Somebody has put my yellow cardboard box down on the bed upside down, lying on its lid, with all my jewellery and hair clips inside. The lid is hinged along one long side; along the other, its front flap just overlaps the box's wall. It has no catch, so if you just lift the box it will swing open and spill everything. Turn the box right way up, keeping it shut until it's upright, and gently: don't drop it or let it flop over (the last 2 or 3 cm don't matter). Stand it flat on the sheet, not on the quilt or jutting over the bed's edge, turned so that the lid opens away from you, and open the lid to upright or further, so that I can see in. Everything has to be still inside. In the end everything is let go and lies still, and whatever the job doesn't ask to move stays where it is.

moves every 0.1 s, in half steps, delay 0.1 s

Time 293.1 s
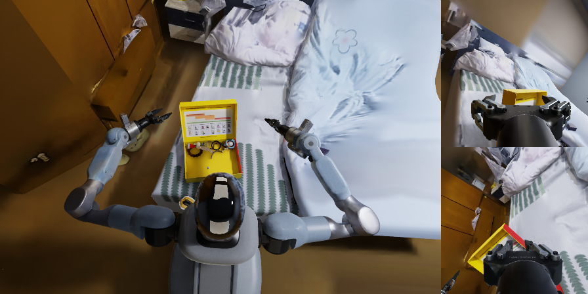C561 R566749421460554574568572484027e639733291 L436760445575514565563452438103e367739307

hold
hold
hold
hold
hold
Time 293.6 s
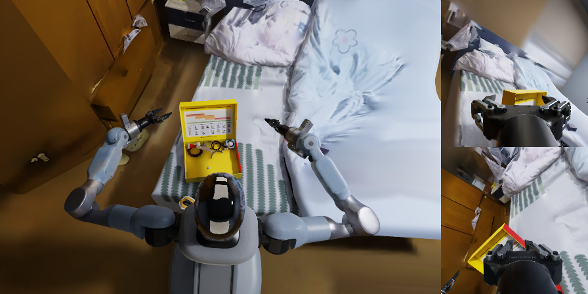C561 R566749421460554574568572484027e639733291 L436760445575514565563452438103e367739307

hold
hold
hold
hold
hold
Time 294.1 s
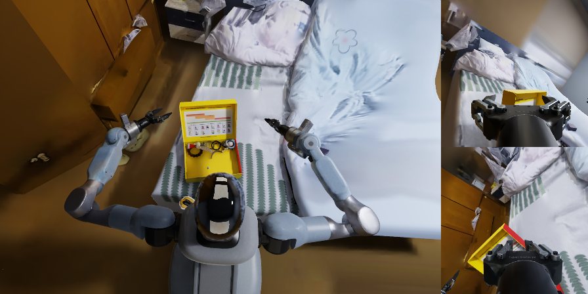C561 R566749421460554574568572484027e639733291 L436760445575514565563452438103e367739307

hold
hold
hold
hold
hold
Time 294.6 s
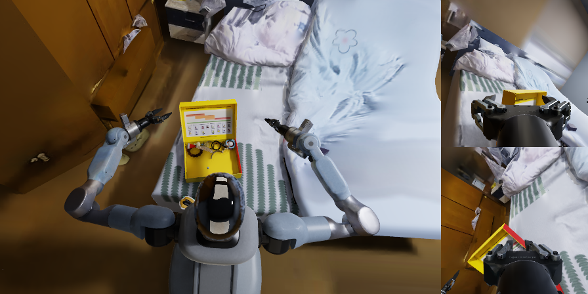C561 R566749421460554574568572484027e639733291 L436760445575514565563452438103e367739307

done
